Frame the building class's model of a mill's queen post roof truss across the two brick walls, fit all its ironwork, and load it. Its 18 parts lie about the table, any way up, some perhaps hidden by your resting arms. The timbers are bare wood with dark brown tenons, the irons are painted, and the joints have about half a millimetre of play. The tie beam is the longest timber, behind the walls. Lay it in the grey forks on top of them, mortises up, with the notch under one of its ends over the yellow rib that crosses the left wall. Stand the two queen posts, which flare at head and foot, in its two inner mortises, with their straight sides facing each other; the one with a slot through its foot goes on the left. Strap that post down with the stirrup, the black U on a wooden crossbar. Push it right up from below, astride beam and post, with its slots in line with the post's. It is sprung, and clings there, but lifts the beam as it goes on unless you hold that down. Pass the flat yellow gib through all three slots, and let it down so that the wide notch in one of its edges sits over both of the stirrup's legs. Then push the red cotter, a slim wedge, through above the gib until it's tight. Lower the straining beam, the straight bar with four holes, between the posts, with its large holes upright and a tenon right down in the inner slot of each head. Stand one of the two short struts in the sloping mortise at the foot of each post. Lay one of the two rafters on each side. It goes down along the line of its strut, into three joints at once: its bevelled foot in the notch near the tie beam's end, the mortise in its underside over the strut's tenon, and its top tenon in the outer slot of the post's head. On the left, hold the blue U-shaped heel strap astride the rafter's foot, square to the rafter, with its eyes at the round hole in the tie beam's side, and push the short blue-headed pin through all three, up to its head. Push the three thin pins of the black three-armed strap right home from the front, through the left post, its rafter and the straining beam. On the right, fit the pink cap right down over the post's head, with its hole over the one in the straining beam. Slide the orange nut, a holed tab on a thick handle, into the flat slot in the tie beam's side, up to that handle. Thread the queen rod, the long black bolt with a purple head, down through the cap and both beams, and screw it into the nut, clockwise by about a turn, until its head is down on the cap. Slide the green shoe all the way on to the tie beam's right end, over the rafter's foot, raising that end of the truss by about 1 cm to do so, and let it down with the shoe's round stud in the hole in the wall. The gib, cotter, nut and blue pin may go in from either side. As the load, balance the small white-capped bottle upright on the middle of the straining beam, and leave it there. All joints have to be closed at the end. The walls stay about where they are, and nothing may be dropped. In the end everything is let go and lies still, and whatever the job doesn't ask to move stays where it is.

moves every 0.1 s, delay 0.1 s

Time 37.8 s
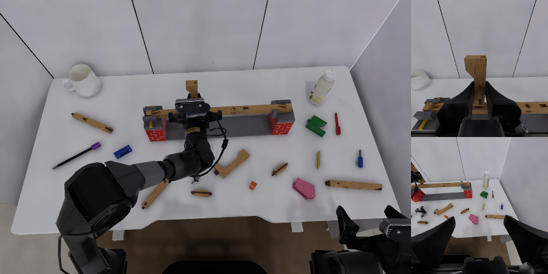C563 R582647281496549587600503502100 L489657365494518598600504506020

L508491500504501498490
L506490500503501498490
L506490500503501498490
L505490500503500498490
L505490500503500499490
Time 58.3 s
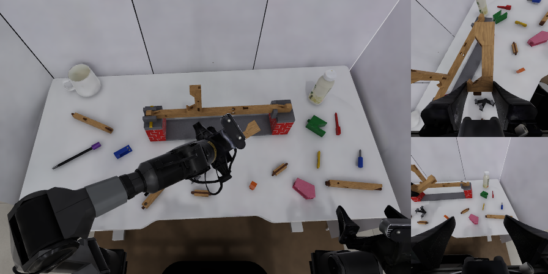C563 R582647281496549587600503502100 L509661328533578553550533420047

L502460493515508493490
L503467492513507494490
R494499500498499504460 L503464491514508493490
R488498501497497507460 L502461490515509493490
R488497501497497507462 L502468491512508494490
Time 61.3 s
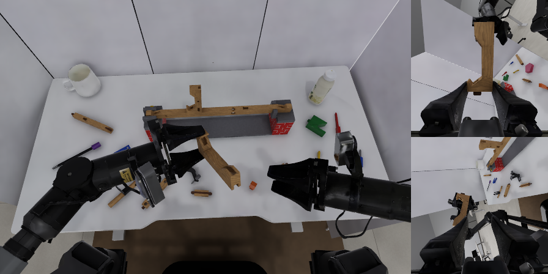C563 R525612289410532530526594477047 L500611303595503531511590458047

R479482510488496512500
R481487509491496510500
R482490507492496508500
R482491507493497507500
R485492506494497506500
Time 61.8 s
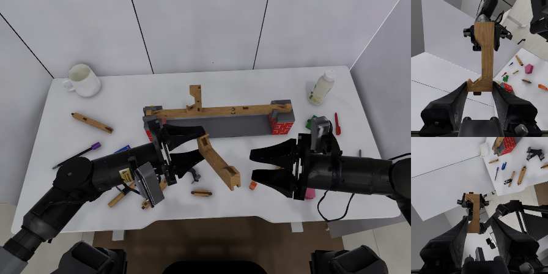C563 R517607293405523520514592463047 L500610303595503531511590457047

R488494505496498504500
R489496503496498503500
R489498503497498502500
R490498502497498503500
R490498503497498503500
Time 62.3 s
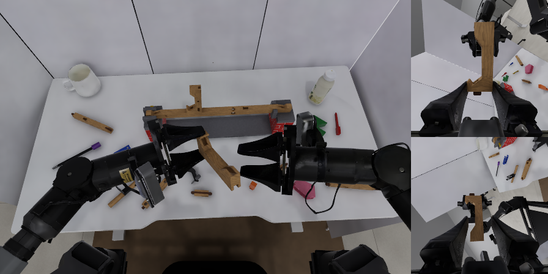C563 R512608295404521516513589457047 L500610303595503531511590457047

R491498503498498502500
R494497502
R497496501
R498496500
R498497500
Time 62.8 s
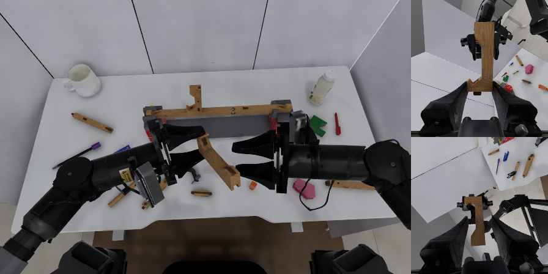C563 R510608295403521514512588455047 L500610303595502531511590457047

R498497500
R498498500
R499498500
hold
hold
hold
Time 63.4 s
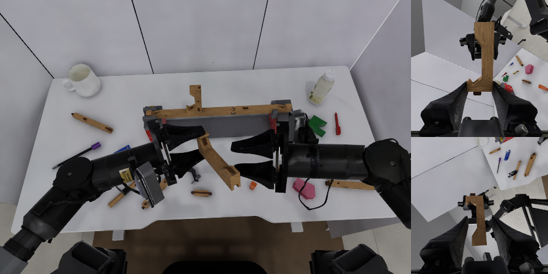C563 R509607295403520514512589455047 L500610303595502531511590457047

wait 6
R492502499500500501488
R486504499500499502488
R485505499500500502494
R486506501
R488506501
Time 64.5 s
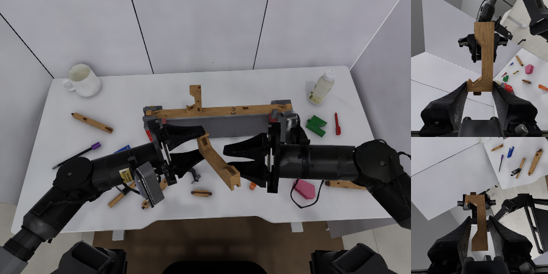C563 R505607295402517513510589456035 L500610303595502531511590457047

R491505501
R492505501
R492504501
R492503501
R494502501
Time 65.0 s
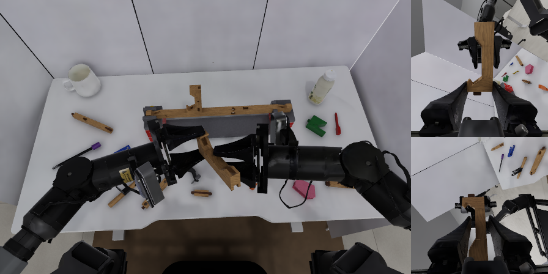C563 R501609295402518513510589456035 L500610303595502531511590457047

R495501501
R495500500
R497500500
hold
hold
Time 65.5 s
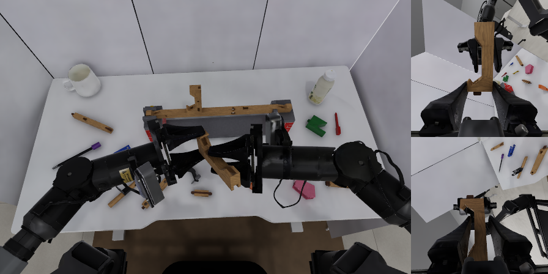C563 R499610296402518513510589455035 L500610303595502531511590457047

hold
R499500500501500500466
R499500500501500500466
R500499500500500500481
R500500500500500500481
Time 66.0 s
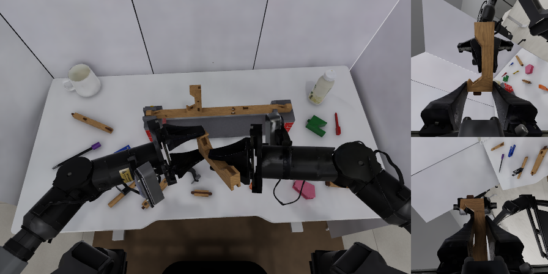C563 R499610296403518513510589456020 L500610303595502531511590457047

R500500500500500500481
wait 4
L500500500500500500514
L500499500500500500513
L500499500500500500510
hold
L493500497
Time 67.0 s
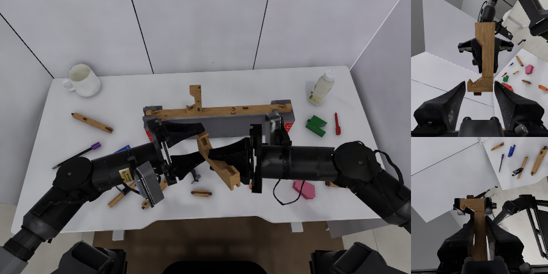C563 R499610296403518513510589456020 L500610303595502531512589457059

L486500495
L481500492
L480503489
L482494498499493499500
L484485507498486497500
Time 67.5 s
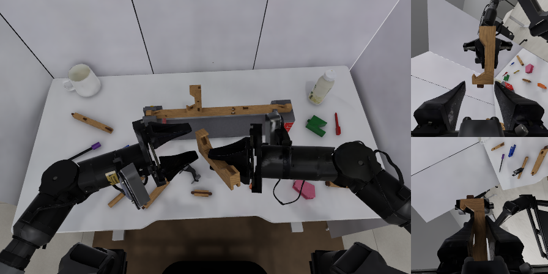C563 R499609296402518513510589456020 L494608302595500532514589457059

L482480517497481494500
L478479526497478492500
L475480528497477490500
L472481528496477489500
L469484528495478489500
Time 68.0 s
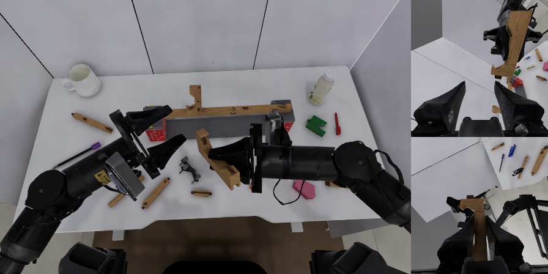C563 R499609296402518513510589456020 L486601310584493554533585459059

L467486528495478489500
L465490526493478489500
L463494526493478490500
R500504501504499498490 L463498523492479490500
R499507503508499496490 L462502522491479491500
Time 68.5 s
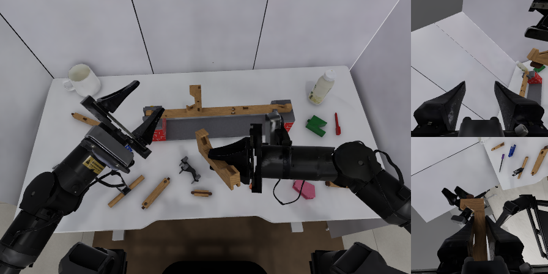C563 R499609296402518513510589456020 L473596322562489577558574465059

R499513506514498492490 L462507519490480491500
R499518508518497489490 L462510518489480492500
R499520510521496487490 L462515515488480493500
R500519511522496487490 L463518513487481493500
R500519512523495487490 L464522510486481493500
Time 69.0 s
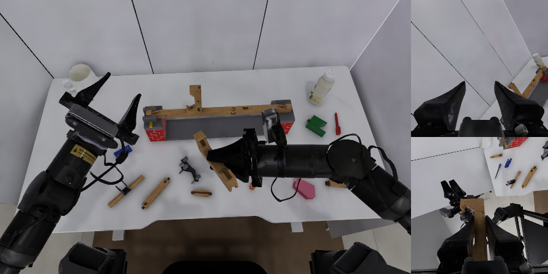C563 R499615298405527513522594473020 L459600331539496592575560471059

R501519512523495487490 L465524508485482492500
R501518513523494487490 L467527505484483492500
R502517513522494487490 L469529503483484494500
R502517513522494487490 L472533500482485494500
R503517513522494487490 L475536497481486494500
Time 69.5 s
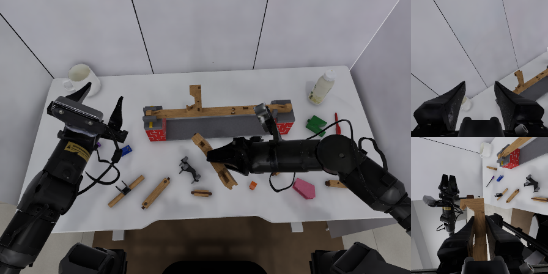C563 R499623301409539514540592503020 L446610334517514597587543478059

R503517514522493487490 L478537494480488494500
R504516514522492487490 L481539491479489494500
R504516515522492487490 L485539488478491494500
R505515515522492487490 L489539485478492494500
R505515516522492487490 L493539483478494493500
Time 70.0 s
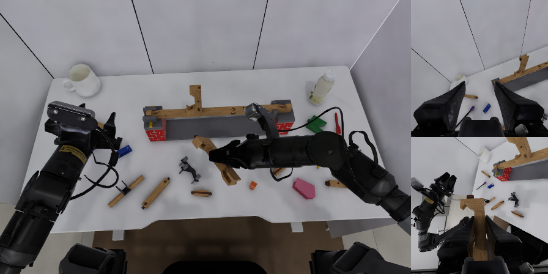C563 R500630305416551517554578531020 L438625331505539592595528483059

R505514516522491487490 L496539481477495493500
R505513516521491487490 L500537480478496493500
R505511515519491488490 L503533480479498494500
R504508512515493490490 L503525484484499495500
R504507512513494491490 L504520486487500497500
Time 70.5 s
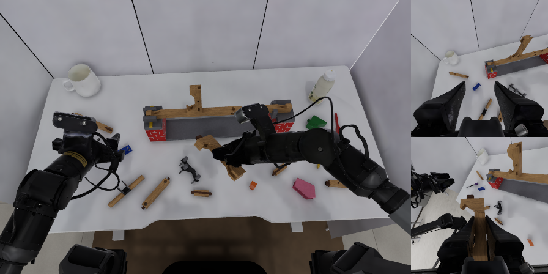C563 R503637310423561520560558555020 L437639324506563577598510484059

R503506511512495492490 L504516488489501497500
R503506510512495493490 L503515489490501498500
R502504509511495494490 L503513490491501498500
R501502507508496496490 L501509493494501500500
R501502508508496496490 L501508494495501500500
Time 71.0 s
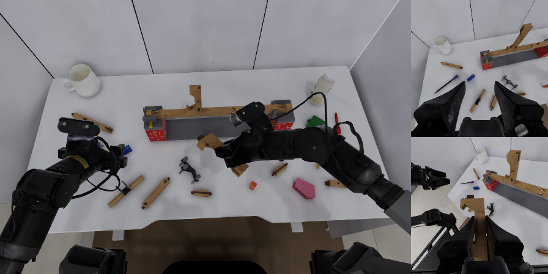C563 R504640313428565523561544566020 L439644320510572569599502484059

R502503509509496495490 L501507494495501501500
R503504510510495494490 L501508494494501500500
R504504511510495493490 L501509493494502500500
R503502509509496495490 L501507495495502500500
R502500507506498497490 L500505497497502501500
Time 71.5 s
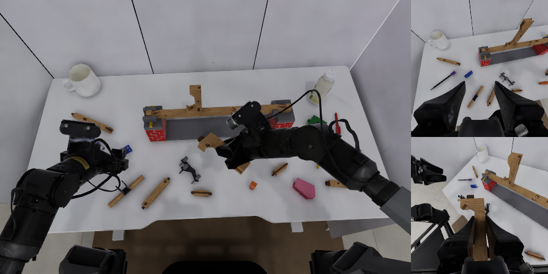C563 R505642314431568524559534574020 L440646318512575565599498484059

R501499505504499498490 L499504498497501502500
R500499505503500499490 L499503498498501502500
R500498505503500499490 L498503498498501502500
R500498504 L498503499499501503500
R500498503 L498502499
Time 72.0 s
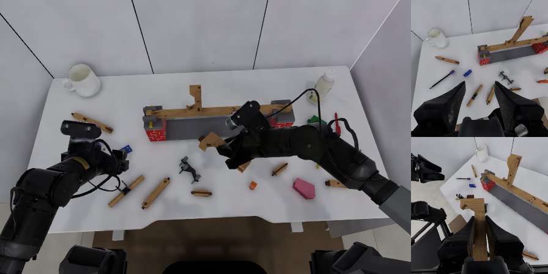C563 R505643315432569525558530575020 L441647317513576563599497483059

R500499502 L499502499
hold
hold
hold
R502504505505497496490
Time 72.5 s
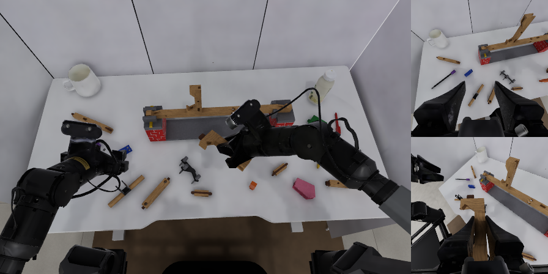C563 R505642316432569526558529576020 L440647317511577563598499483059

R504508509511493491490
R506511513515490488490
R508512514516488486490
R508511515516488486490
R508510515516488485490
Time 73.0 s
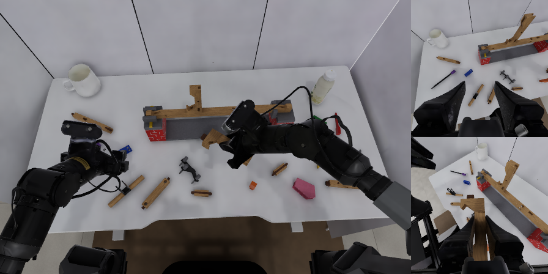C563 R507646320439573529552509585020 L440647317511577563599499483059

R508509515516488485490
R509509515515487485490
R509509515515487485490
R508509516515487485490
R509508516514487485490
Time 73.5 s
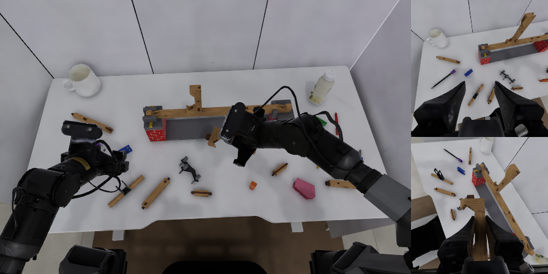C563 R510650325448578534537484592020 L440647317511577563599499483059

R509507516514487485490
R509507516514487485490
R509506516514487484490
R509506517513487484490
R508505516513487484490
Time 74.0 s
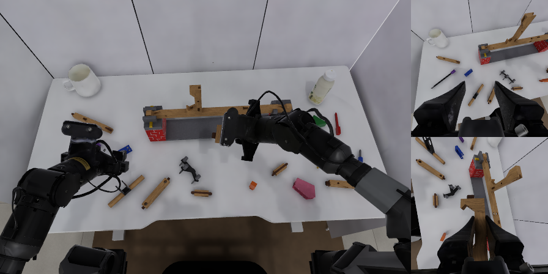C563 R514654332459581541510459591020 L440647317511577563599499483059

R508505516513487484490
R508505516512487484490
R507504516512486484490
R507503515512486484490
R507503515512486483490
